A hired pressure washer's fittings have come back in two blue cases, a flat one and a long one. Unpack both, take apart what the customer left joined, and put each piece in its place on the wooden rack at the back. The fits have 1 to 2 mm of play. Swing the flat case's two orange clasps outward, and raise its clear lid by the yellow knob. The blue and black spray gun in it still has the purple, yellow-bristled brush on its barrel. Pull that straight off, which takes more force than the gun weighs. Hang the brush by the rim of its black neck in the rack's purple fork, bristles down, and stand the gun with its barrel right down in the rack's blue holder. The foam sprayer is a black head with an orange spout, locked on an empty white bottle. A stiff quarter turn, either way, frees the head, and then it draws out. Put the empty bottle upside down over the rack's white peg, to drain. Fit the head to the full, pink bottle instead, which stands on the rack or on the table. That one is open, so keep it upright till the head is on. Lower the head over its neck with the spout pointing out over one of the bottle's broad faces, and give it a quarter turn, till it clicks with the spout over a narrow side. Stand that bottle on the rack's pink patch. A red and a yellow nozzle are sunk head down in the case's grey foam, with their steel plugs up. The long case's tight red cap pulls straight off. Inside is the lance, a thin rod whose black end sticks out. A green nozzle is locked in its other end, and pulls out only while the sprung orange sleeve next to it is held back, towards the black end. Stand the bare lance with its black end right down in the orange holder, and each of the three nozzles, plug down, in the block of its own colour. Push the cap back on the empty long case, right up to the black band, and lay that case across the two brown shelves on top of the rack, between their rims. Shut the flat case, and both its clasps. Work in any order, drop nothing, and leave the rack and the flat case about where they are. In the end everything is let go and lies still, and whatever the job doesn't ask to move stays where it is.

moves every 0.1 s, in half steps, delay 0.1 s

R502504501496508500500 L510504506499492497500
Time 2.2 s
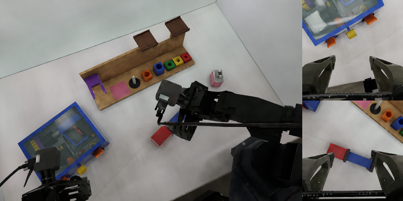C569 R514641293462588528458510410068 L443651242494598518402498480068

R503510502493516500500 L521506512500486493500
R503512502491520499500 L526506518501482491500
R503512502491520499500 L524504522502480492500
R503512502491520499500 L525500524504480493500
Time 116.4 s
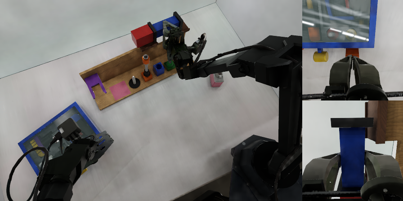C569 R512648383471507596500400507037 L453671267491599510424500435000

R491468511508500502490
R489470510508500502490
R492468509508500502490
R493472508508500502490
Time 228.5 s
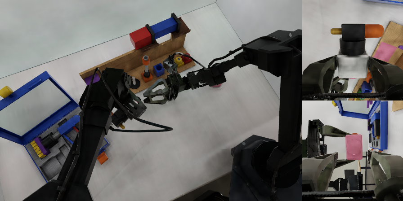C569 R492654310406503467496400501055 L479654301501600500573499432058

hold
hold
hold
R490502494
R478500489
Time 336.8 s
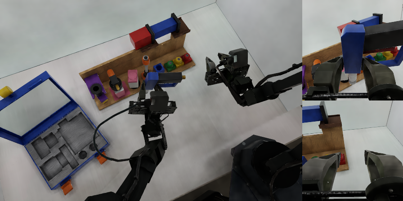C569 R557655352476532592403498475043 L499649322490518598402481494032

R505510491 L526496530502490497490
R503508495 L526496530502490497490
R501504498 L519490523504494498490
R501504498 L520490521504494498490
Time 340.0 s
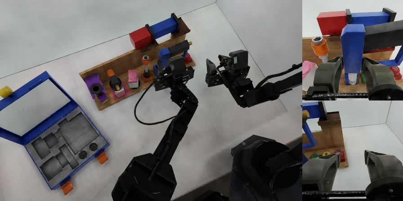C569 R557656351476533591403498475043 L511659350466528590406500465032

L489472519504502500490
L482472522
L481472524
L478472524
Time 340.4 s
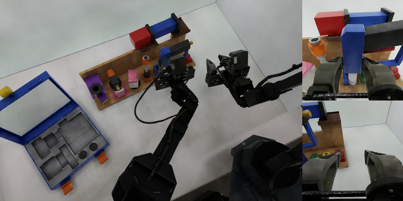C569 R557656351476533591403498475043 L512659350468528590406500466032

L473476526
L467476527
L465476528
L464474525
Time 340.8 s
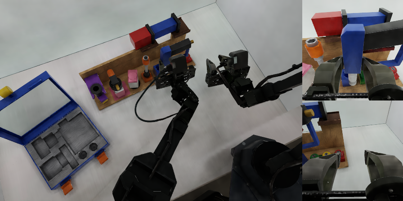C569 R557656351476533591403498475043 L513659351468528591406500467032

L462476524
L463476522
L464476521
L464476521
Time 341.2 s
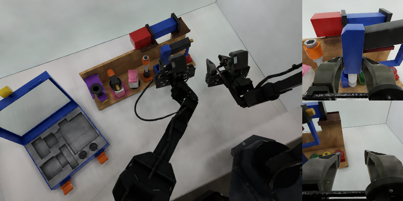C569 R557656351476533591403498475043 L513659352469528591406500467032

L465476519
L469476517
L470480515
L472482511
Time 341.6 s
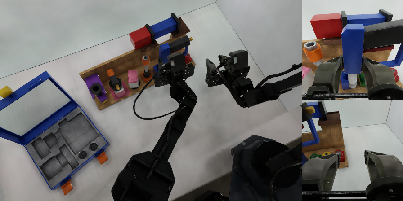C569 R557656351476533591403498475043 L511658353469528591405500468032

L483488506
L522488494
L554490488500510500490
L546492490500508500490
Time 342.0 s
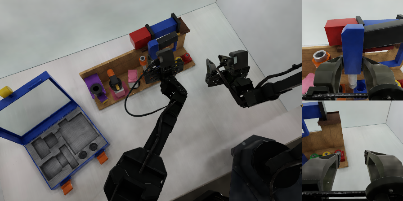C569 R557656351476533591403498475043 L504657356465527590407500464032

L529492494
L514490497
L503490499
L497492501
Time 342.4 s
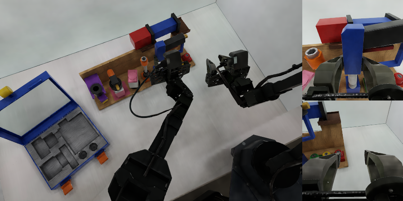C569 R557656351476533591403498475043 L508657355467527591406500466032

L496498500
L498506499
L501506498
L498504499
L498504499
L498504499
L498504499
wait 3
L500502500504500500490
L499498502506500501490
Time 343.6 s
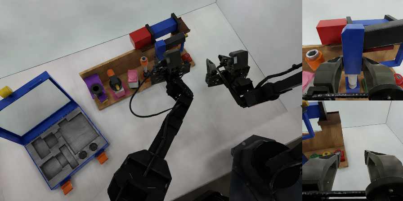C569 R557656351476533591403498475043 L508656355467526591406500466032

L497500501508500502490
L497504501508500502490
L496506500508498502490
L497510498507498504490
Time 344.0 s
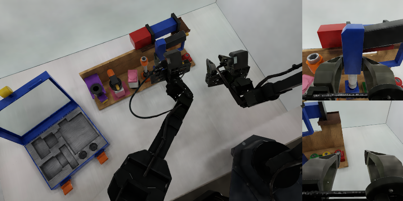C569 R557656351476533591403498475043 L508654355468521592406501467032

L497516498505498503490
L498524499505500503490
L497526498505500503490
L499524497504500505490
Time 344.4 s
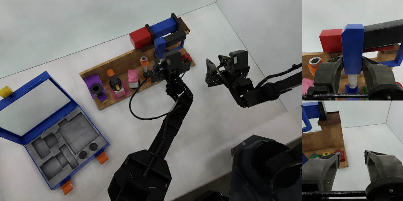C569 R557656351476533591403498475043 L508652355467516593406502466032

L498526496
L498528496
L499530497
L498530496
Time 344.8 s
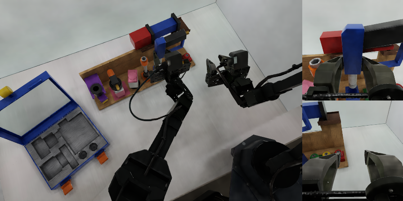C569 R557656351476533591403498475043 L507651356467513593406501466032

L498528496
L499520497
L501512498
L501508498
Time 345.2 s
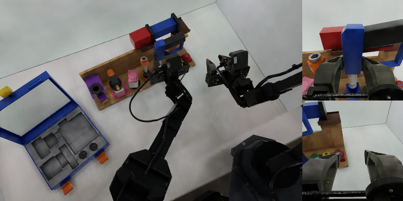C569 R557656351476533591403498475043 L507654355466514593406500466032

hold
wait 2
L500504500
L501508498
L503510499
